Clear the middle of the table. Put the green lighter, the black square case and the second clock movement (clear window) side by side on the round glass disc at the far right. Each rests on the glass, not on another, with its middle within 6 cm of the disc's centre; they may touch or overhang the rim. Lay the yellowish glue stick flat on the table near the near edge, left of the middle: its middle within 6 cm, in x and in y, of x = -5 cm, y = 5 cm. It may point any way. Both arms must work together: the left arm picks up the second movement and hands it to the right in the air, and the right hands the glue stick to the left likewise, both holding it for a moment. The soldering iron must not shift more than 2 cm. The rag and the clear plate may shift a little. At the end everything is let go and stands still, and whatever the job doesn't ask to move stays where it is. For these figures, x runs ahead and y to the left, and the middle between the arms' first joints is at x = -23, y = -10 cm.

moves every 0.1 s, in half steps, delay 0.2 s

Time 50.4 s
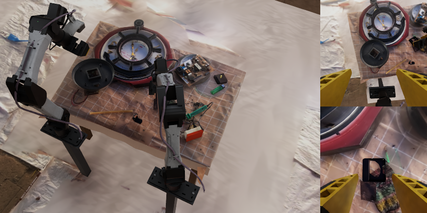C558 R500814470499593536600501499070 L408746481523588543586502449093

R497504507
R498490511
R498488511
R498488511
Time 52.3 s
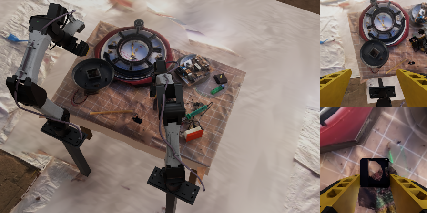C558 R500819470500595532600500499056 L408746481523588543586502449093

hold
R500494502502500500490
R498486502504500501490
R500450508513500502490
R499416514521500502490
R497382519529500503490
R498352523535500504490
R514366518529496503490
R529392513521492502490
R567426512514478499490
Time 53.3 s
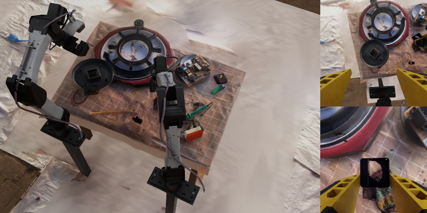C558 R500807472499591542600502499056 L408746481523588543586502449093

R608444512510468498490
R645448513509456496490
R658454517511444496490
R658468519511434496490
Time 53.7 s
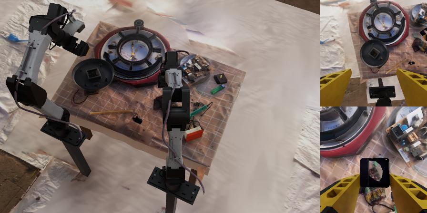C558 R512799474496590544600501507056 L408746481523588543586502449093

R654490516507428495490
R637506515507428495490
R624506519513430495490
R587530518514444497490
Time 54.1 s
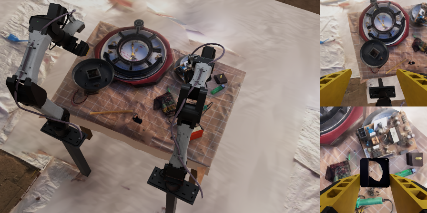C558 R542796475487590541595500530056 L408746481523588543586502449093

R556554516514456497490
R518572511510470500490
R498574513509480502490
R487554507505488505490
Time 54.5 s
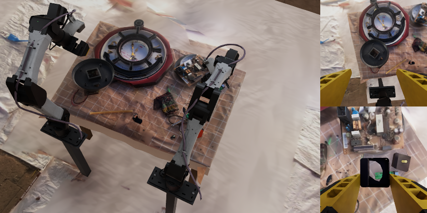C558 R559802477480590539587497550056 L408746481523588543586502449093

R482542499500494508490
R483526497500496508490
R483514495500498508490
R482510493500498508490
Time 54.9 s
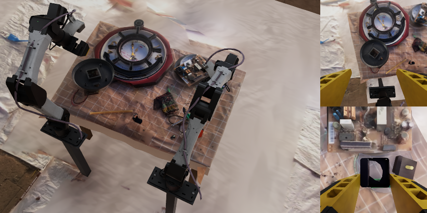C558 R560811480479589541583493556056 L408746481523588543586502449093

R484510493500498508490
R485508495499498506490
R485508495499498506490
R487504496499498506490
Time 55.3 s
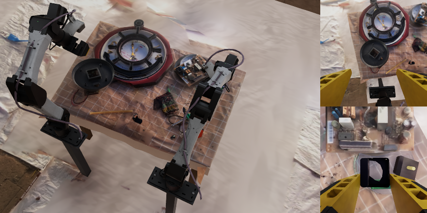C558 R560812480479589541582494556056 L408746481523588543586502449093

R491500498
hold
hold
hold
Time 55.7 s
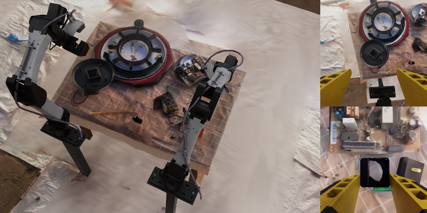C558 R558813479476588541582496557056 L408746481523588543586502449093

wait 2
R502504500
R502506500
R500520500498500502490
R498534500496500503490
R498540502494500503490
R498542500494500503490
R498530502
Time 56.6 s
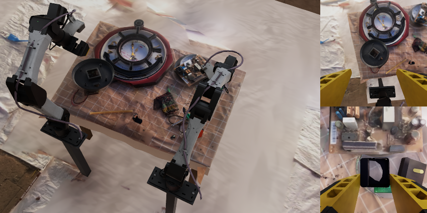C558 R558815479475588540582497557056 L408746481523588543586502449093

R499512506
R501506506
R501506506
R501506506500500500514
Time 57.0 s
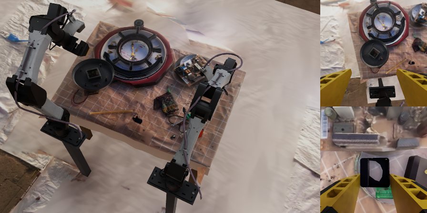C558 R557819479474589538582500557056 L408746481523588543586502449093

R501506506500500500514
R501504506500500500512
R501498508
R503492507
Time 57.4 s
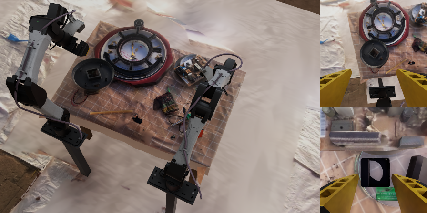C558 R557820479473589537582500557068 L408746481523588543586502449093

R503494506
R503490504
R502488502504500499500
R503468504507500497500
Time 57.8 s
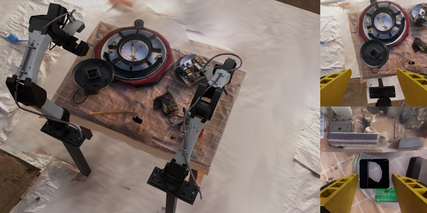C558 R557820480474589538582500558068 L408746481523588543586502449093

R503448504509500496500
R505420505515500493500
R506392509521500490500
R507378505521500490500
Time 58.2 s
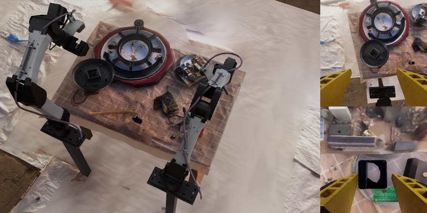C558 R557819480474588539582498558068 L408746481523588543586502449093

R506382499519500490500
R500396465509500494500
R494402436502500498500
R489388398498500500525
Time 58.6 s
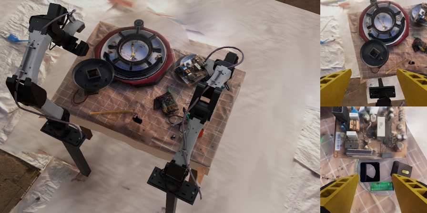C558 R558807482477586545582492557068 L408746481523588543586502449093

R493374375496500501525
R497368364496502501512
R496372369498500500500
R494400395
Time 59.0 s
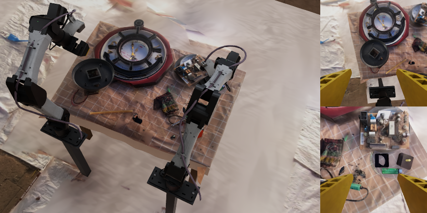C558 R554796469474588540581497558093 L408746481523588543586502449093

R493428418500498500500
R494460446
R496478466
R498484476
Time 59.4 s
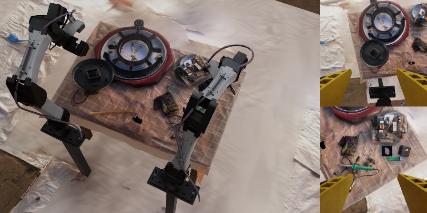C558 R554779452473588538582500557093 L408746481523588543586502449093

R498484478
R498484478
R498484478
R498484478
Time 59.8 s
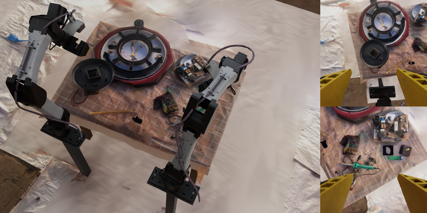C558 R554778451473589538581500558093 L408746481523588543586502449093

R501482484
R500486490
R499496496
hold
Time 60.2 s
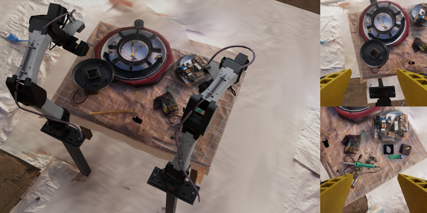C558 R554776448473588538582500558093 L408746481523588543586502449093

hold
hold
hold
hold
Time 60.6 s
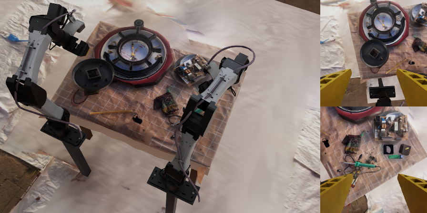C558 R553775448473588538582500558093 L408746481523588543586502449093

hold
hold
hold
hold
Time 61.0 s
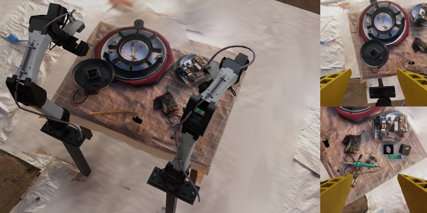C558 R553775448473588538582500558093 L408746481523588543586502449093

hold
hold
hold
hold
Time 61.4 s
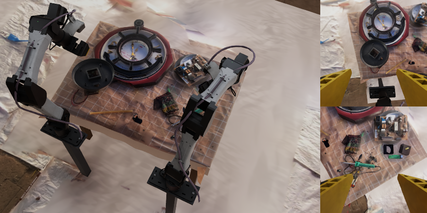C558 R553775448473588538582500558093 L408746481523588543586502449093

hold
hold
hold
hold
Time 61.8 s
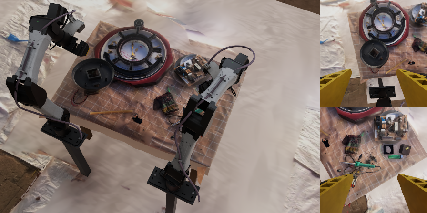C558 R553775448473588538582500558093 L408746481523588543586502449093

done
